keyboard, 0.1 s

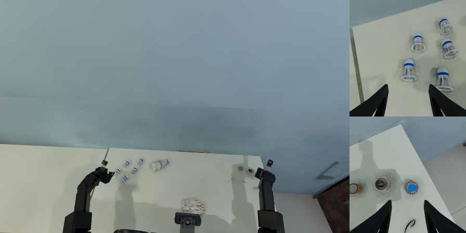R 604 1155 542, 27 82 49, 87 1 -49, 45. L -423 1155 553, 30 70 65, 91 0 -42, 55. Camera 1257, 1 73 68, 100 -1 0

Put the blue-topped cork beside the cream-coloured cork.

-
